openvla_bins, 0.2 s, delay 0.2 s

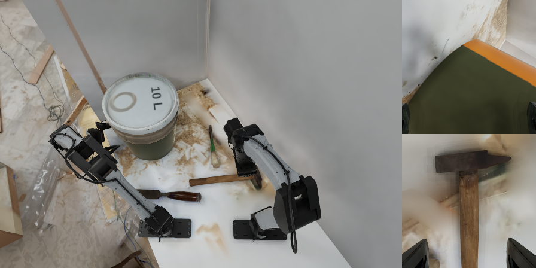R 170 128 931, 18 48 86, 11 86 -51, 65. L -379 8 1058, 67 -28 69, -1 -93 -36, 98. Camera 982, 0 -51 -86

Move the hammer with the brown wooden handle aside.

128 128 128 128 128 128 165 128 128 128 128 128 128 255
